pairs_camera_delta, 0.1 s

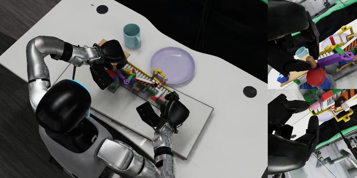R 118 48 1410, -26 -28 93, 49 -86 -12, 19, tips -9 71 130, -7 99 128, -48 45 62. L -75 -86 1430, -5 30 95, -99 12 -9, 13, tips 6 -79 129, 8 -96 128, -40 -46 63. Camera 1383, 0 -50 -86

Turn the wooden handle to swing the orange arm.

R: position x=+0 y=+0 z=+0 rotation rx=+0.0 ry=+0.0 rz=+0.0 grip=+5 thumb thumb_x=+0 thumb_y=+0 thumb_z=+0 index index_x=+0 index_y=-1 index_z=+0 | L: position x=+1 y=+12 z=-7 rotation rx=-1.2 ry=+0.1 rz=+0.5 grip=-13 thumb thumb_x=+0 thumb_y=+1 thumb_z=+0 index index_x=+0 index_y=+0 index_z=+0
